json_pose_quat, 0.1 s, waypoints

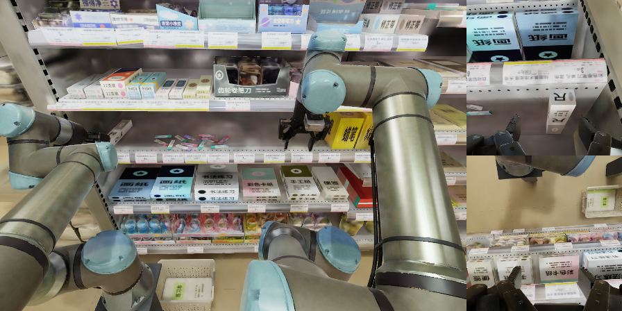R 236 -226 948, 21 -2 -98, 7 100 -1, 70. L 355 462 899, 77 -4 -63, 6 100 1, 70. Camera -342 -7 1316, 82 -3 -57, -2 -100 1
{"right": {"position": [0.236, -0.226, 0.948], "rotation": [0.107, 0.036, 0.994, -0.007], "gripper": 0.070}, "left": {"position": [0.355, 0.462, 0.899], "rotation": [0.429, 0.028, 0.903, -0.008], "gripper": 0.070}}

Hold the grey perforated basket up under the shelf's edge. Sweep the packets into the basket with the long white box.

{"right": {"position": [0.235, -0.215, 0.945], "rotation": [0.100, 0.035, 0.994, -0.008], "gripper": 0.069}, "left": {"position": [0.362, 0.469, 0.892], "rotation": [0.441, 0.026, 0.897, -0.013], "gripper": 0.069}}
